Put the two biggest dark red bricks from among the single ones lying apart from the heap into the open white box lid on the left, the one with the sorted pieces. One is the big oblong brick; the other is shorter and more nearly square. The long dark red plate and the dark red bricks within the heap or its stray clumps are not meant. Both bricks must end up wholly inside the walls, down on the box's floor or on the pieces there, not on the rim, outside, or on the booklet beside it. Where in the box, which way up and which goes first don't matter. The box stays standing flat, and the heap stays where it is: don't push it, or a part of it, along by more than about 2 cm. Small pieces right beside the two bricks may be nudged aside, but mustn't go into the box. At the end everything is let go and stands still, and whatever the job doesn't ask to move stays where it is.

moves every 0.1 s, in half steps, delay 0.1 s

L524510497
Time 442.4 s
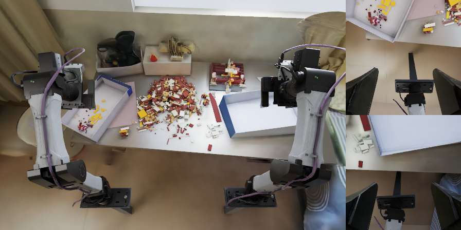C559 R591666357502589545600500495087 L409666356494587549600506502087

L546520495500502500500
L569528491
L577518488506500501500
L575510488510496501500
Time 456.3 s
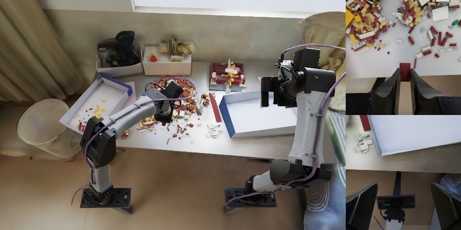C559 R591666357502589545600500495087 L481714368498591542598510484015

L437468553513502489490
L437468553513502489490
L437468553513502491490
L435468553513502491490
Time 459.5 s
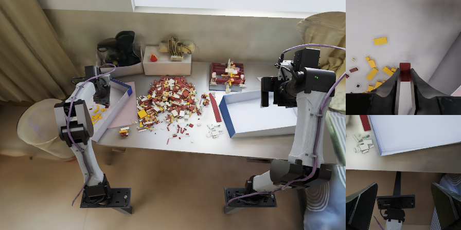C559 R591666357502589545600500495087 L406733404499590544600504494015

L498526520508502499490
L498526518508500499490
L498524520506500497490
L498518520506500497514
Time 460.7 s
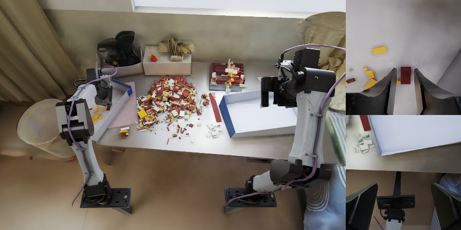C559 R591666357502589545600500495087 L406737407499588547600504494027

hold
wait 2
L500476498
L500452498
L504424498
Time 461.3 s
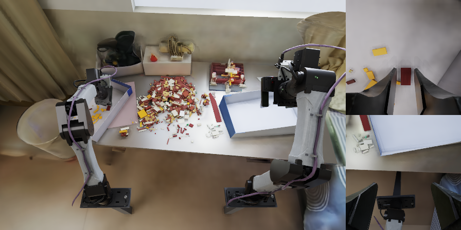C559 R591666357502589545600500495087 L406737407499588547600504494027

L510396497
L523382490500512498500
L536378478500524498500
L559380468500534498506
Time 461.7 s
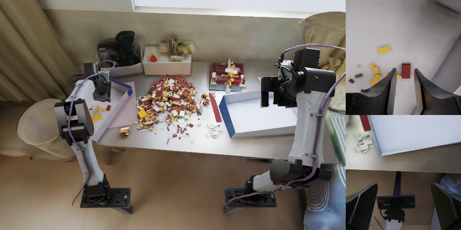C559 R591666357502589545600500495087 L406729408500589547600504493027

L572380462504542498506
L592390460506548497500
L602402459506550497500
L606418459508552497500
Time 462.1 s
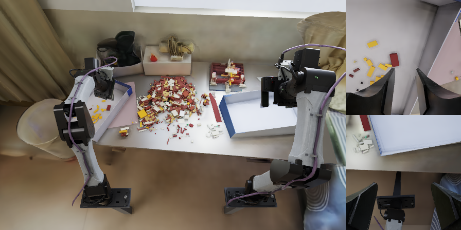C559 R591666357502589545600500495087 L416719406511589544596501473033

L606430457508552495500
L604440455508554495500
L603450447506554495500
L603458445504556496500
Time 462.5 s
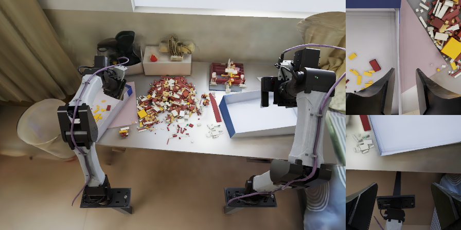C559 R591666357502589545600500495087 L431716404524587543587500451033

L603460443504556496500
L603458445504558496500
L601456443506558495500
L601456443506558495500
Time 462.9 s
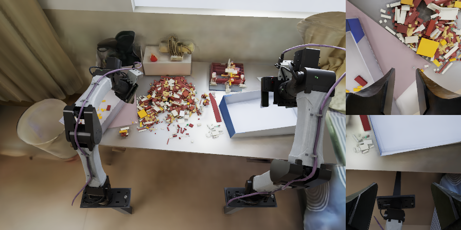C559 R591666357502589545600500495087 L444716401535587536573499432033

L601454443505558493500
L599454443505558493500
L599454445505558493500
L599454449505558493500
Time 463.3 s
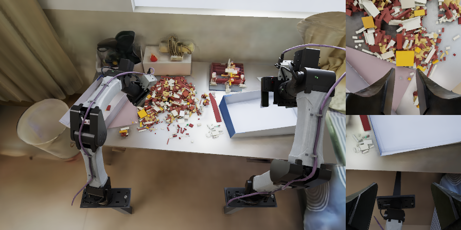C559 R591666357502589545600500495087 L459716396545585526552499415033

L599458451503560494500
L597472450501560494500
L595488446496558496500
L592500440494556497500
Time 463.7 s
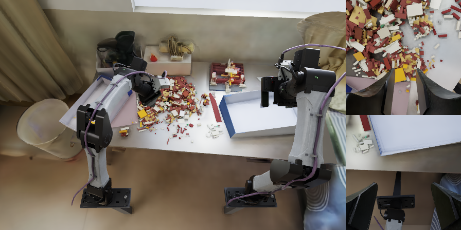C559 R591666357502589545600500495087 L477712393555582516524503403033

L592498440494556497500
L590500440496556496500
L590502442496554496500
L586510441496554496500
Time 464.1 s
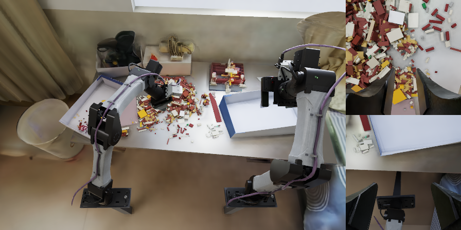C559 R591666357502589545600500495087 L490714390558582503501503400033

L584516441494552499500
L576520442494548499500
L567518445494544499500
L551512446494536499500
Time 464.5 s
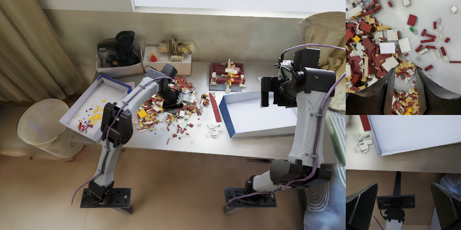C559 R591666357502589545600500495087 L506720385558581489475504403033

L541506453494530499500
L534504456494526501500
L530502461492522501500
L526502459492520501500
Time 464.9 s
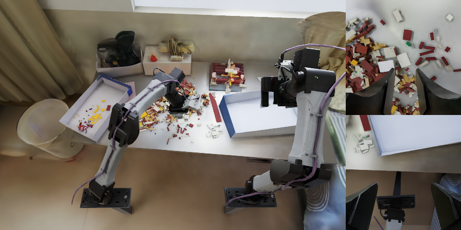C559 R591666357502589545600500495087 L513723383557580484465506407033

L516498460490514501500
L512496461490512503500
L514494462490512501500
L516498462492514501500
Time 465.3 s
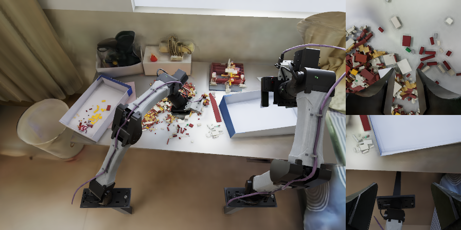C559 R591666357502589545600500495087 L515724383557580482461506408033

L514498460490514503500
L514496460490512503500
L514496462490512503500
L508494461490510503500
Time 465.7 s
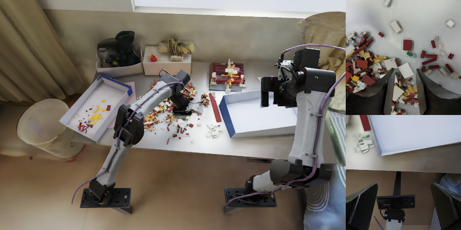C559 R591666357502589545600500495087 L517726382556580480458507409033

L506490463490508503500
L502488464490506503500
L502488466490506503500
L502488466490506503500
L502488466490506503500
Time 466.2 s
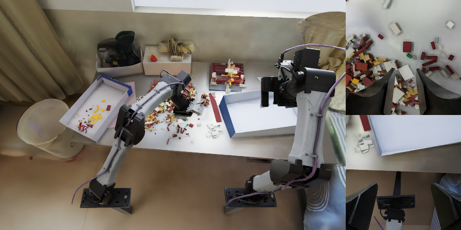C559 R591666357502589545600500495087 L517726382556580479457506410033

L503490468492506503500
L499494476492504503500
L497496486
L496496496
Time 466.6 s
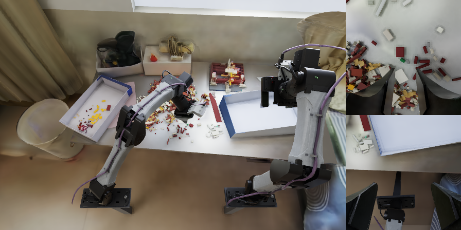C559 R591666357502589545600500495087 L518725378555580475454503411033

L496502500
L496506500
L496506502
L496506502
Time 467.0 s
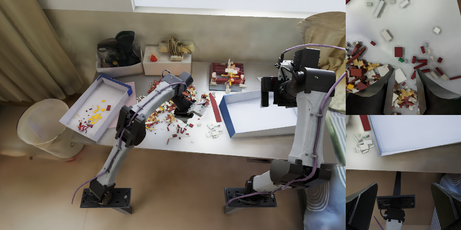C559 R591666357502589545600500495087 L518724377554580474454502411033

L498506502
L498506500
L500506500
L498504500
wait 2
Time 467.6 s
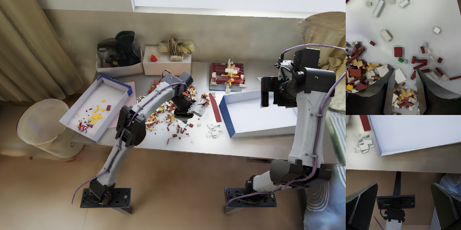C559 R591666357502589545600500495087 L518725377554580474454502411033

hold
hold
L502498502
L519516506501500494500
L531530509501500488500
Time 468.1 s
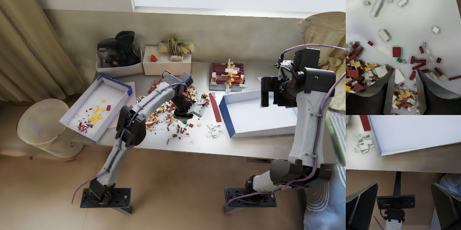C559 R591666357502589545600500495087 L518726376554580473454501411033

L533528511501500488500
L532534513499500490500
L529534511499500490500
L529530511499500490500
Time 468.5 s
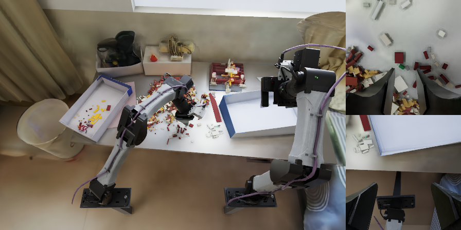C559 R591666357502589545600500495087 L520731377556578472454501411033

L527522509501500490500
L523512508501500492500
L517512506
L515514504
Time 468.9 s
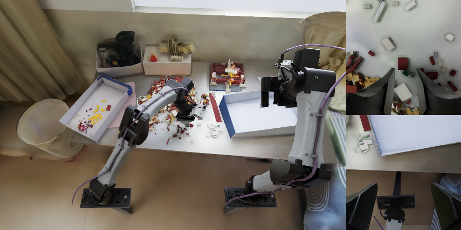C559 R591666357502589545600500495087 L522735378558576471454501411033

L512518503
L510520503
L510520503
L512514503
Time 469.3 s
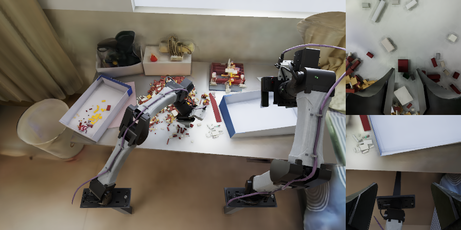C559 R591666357502589545600500495087 L522737378558576471454501411033

L512512503
L512508503
L510504503
L510502503
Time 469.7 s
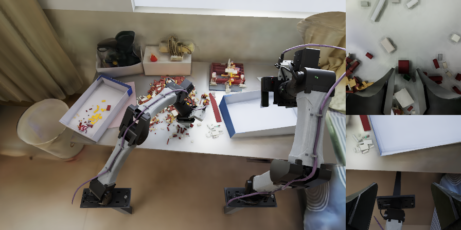C559 R591666357502589545600500495087 L523739378558576471454502411033

L510502501
L510502501
L508502501
L508502499
L506500499
